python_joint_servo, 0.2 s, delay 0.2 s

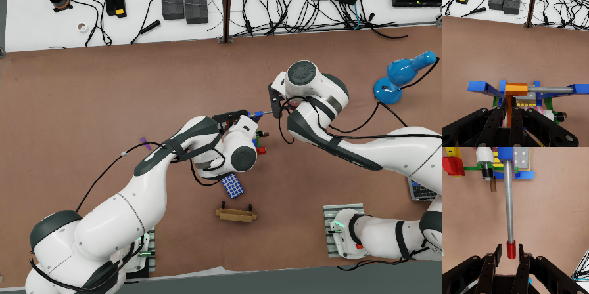R joints 0 12 39 -104 -22 105 -50, 505 -243 287, 4 -25 -97, 99 11 1, 36. L joints -46 12 -8 -110 32 130 -83, 444 27 272, 46 5 -89, 12 -99 1, 14. Camera 237 72 1203, 14 -1 -99, -7 -100 0
right.servo_j([-0.001, 0.208, 0.675, -1.816, -0.385, 1.828, -0.877])
right.gripper.move(0.036)
left.servo_j([-0.811, 0.214, -0.146, -1.912, 0.567, 2.264, -1.446])
left.gripper.move(0.014)

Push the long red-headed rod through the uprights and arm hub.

right.servo_j([-0.001, 0.208, 0.675, -1.818, -0.385, 1.832, -0.877])
right.gripper.move(0.000)
left.gripper.move(0.000)
